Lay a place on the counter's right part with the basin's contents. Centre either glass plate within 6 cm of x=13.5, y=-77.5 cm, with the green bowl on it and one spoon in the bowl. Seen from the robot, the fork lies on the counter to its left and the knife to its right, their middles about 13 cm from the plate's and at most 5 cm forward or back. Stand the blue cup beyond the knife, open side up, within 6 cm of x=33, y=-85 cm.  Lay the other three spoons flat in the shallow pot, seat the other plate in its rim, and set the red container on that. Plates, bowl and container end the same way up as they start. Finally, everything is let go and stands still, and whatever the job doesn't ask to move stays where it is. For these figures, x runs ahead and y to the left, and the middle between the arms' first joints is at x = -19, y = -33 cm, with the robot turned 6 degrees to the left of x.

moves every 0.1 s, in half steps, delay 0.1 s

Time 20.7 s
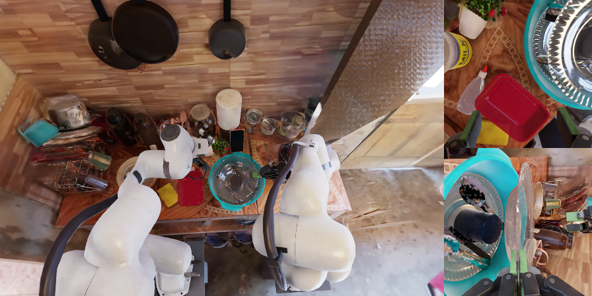C560 R532746355411545501455411501006e544644272 L470742369515598515575499433091e435640249

L492502497
L496506497
L498508498
L500506498
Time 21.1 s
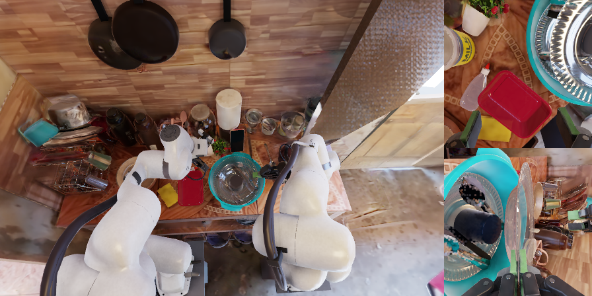C560 R532746355411545501455411501006e544644272 L468741368514598516575500434091e435641247

L502502500
hold
L503498505
L503498505
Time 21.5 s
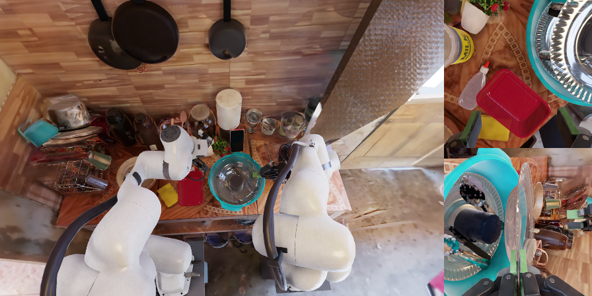C560 R532746355411545501455411501006e544644272 L468742368513598515575500434091e435641247

L501500504
L501500504
L501500504
hold
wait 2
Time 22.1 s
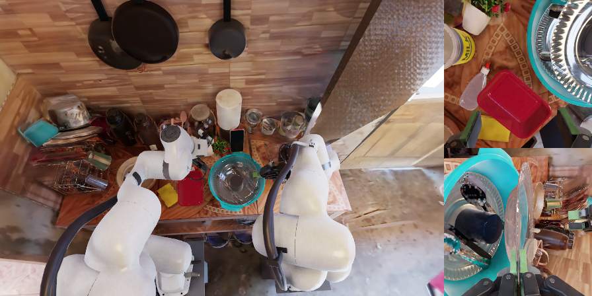C560 R532747355411546501454411501006e544645272 L468741368513598516576501435091e435641247

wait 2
R530496493
R559494485
R557494487
R567486485501498504494 L519508497503496496500
